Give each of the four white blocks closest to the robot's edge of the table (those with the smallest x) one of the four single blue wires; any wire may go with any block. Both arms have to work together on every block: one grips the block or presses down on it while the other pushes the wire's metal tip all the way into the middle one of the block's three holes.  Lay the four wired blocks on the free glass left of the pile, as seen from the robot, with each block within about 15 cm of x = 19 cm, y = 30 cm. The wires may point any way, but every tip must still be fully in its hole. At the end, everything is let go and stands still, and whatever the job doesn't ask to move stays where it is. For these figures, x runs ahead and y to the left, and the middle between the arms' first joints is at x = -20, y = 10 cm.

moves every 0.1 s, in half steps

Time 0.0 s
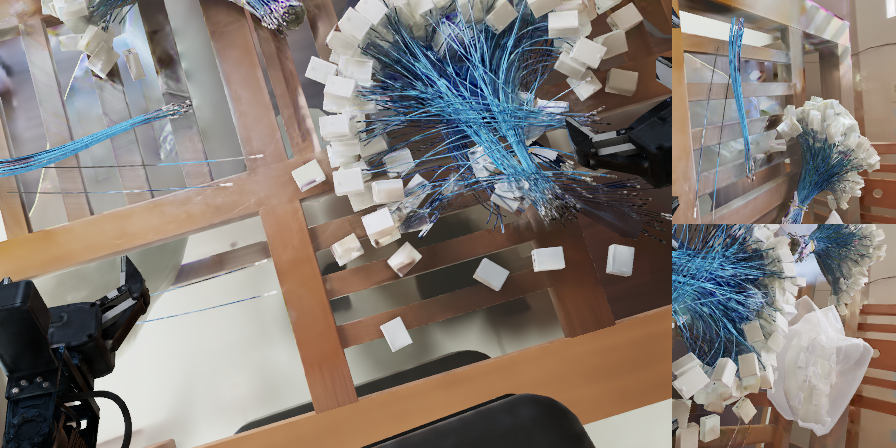C580 R569692324455557569583499555107e596688214 L435692279484556581598502518107e454688166

R499500487497492497460 L507500497500510500460
R499502477491482494460 L513500497500520500460
R499506457484468486460 L522502490498536500460
R500508441481456482460 L531504488498550500460e389438446
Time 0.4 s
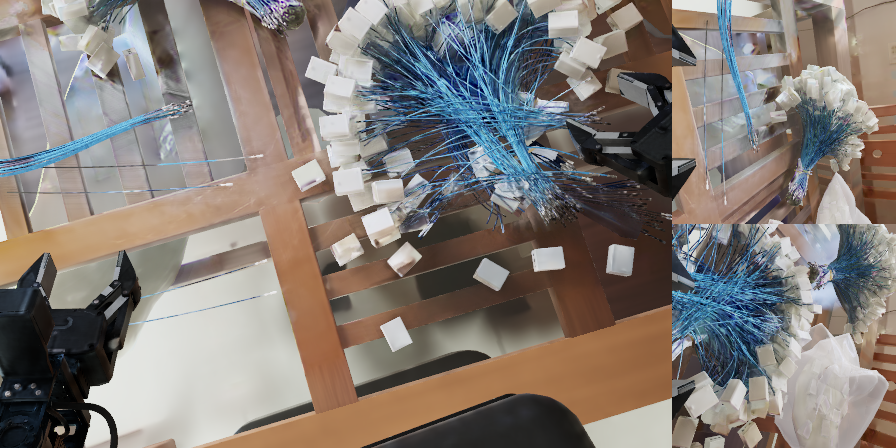C580 R567693317447564555572500569061e606684216 L441691278502555583600500497062e445683162

R504522433483452476468 L528514483498554502460e378418441
R506536434483452474480 L525528481495554503461
R503548429481450474493 L529558480495556503476
R503552429483450472500 L532580482495556503489
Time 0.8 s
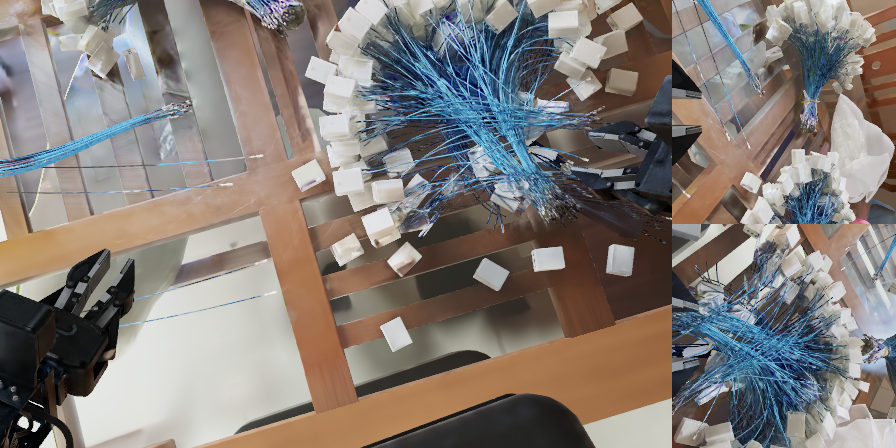C580 R567699304444578528544499590035e624673217 L447696276534555576591502458019e424668154

R501554427486450470500 L538604477492556500500
R502554425488450471500 L539604480494556499500
R499558426492450472500 L537588481496556499500
R501562427494452470500 L536568483498556502500
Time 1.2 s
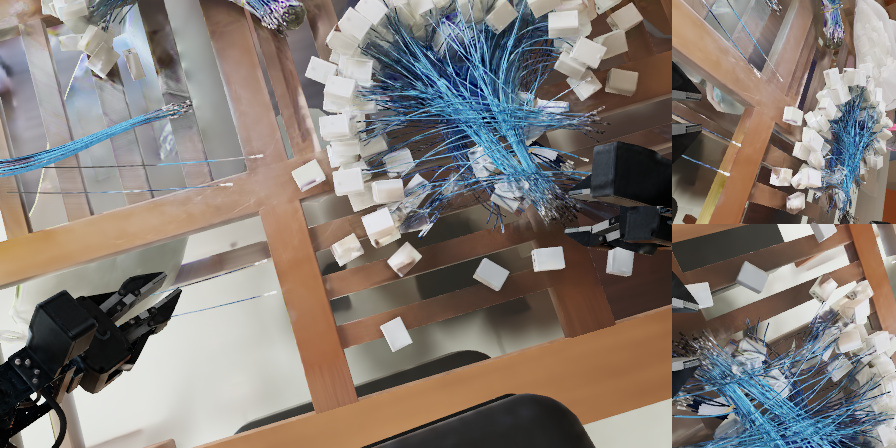C580 R567709291456589506510498599035e635661220 L456714272562557554566500425018e414662160

R501554439495462476500 L533536489500556502500
R500542451495470483500 L533512491500556502500
R502524472498482489500 L525500497502546502500
R501514484499490494500 L523500499500540500500
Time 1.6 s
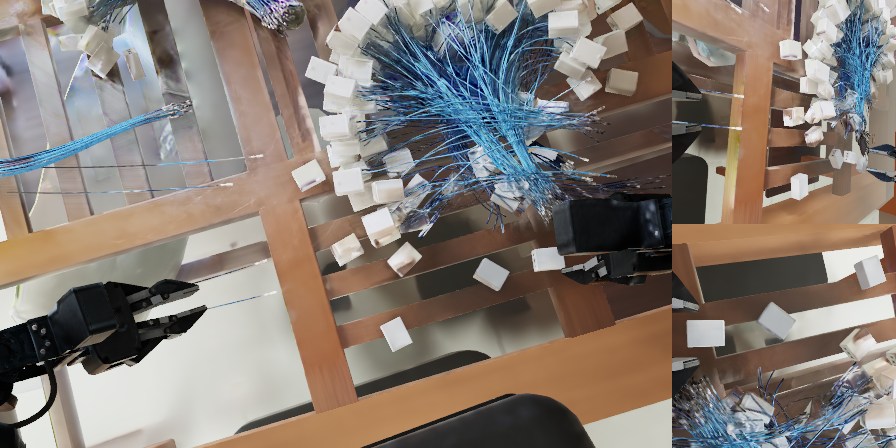C580 R567716283465594498492500600035e640654224 L462717269577557528534500406018e410663171

R499506494 L516500499500528500500
R499502496 L510498502502516500500
L504498501502506500500
hold
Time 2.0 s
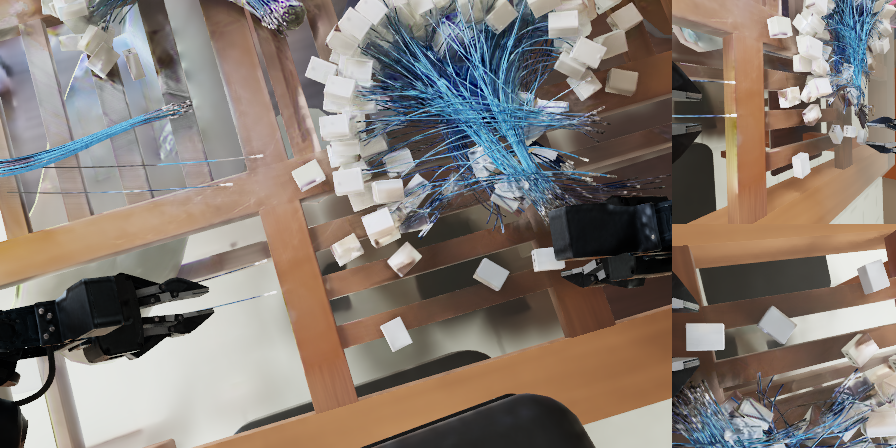C580 R567716283466594497491500600035e640653225 L464717269580557520524500403018e410665175

hold
hold
R498504500 L504504501
R498508502 L508506502
R496510501 L510508500
